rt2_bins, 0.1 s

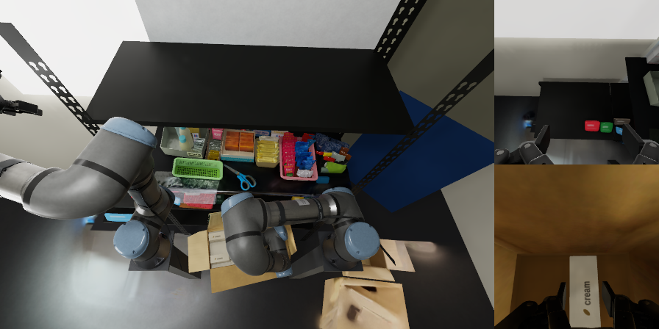R 84 -153 -362, 7 -40 -91, -99 -15 0, 48. L 377 765 414, 48 0 -88, 0 -100 0, 88. Camera -174 17 1015, 51 -2 -86, 0 -100 2

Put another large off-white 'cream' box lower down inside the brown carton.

0 128 128 131 128 128 128 114 128 128 128 128 128 128 0
